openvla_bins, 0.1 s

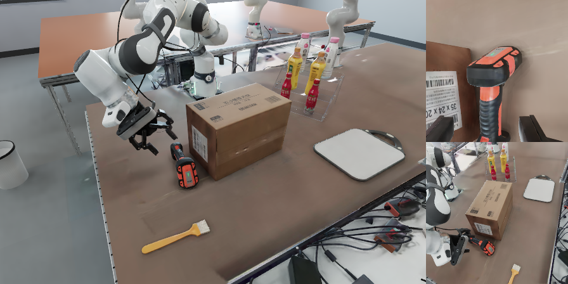R -164 12 845, 51 63 59, -78 62 1, 64. Camera 665, 0 -80 -61

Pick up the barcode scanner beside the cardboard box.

129 129 128 128 128 128 255
